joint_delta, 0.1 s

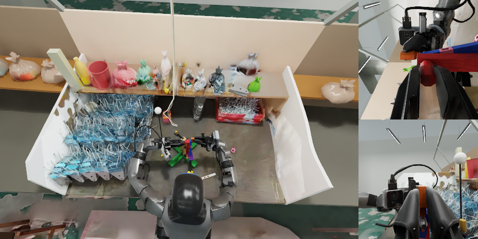R joints -62 -33 15 22 69 10 72, 314 -15 285, -10 86 51, 99 12 0, 8. L joints -66 57 -32 27 -3 -69 -29, 302 41 254, 12 -99 2, 2 -1 -100, 16. Camera -134 31 1120, 56 4 -83, 7 -100 1

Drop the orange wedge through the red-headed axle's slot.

R506504504507495495506492 L500500500500500500500484
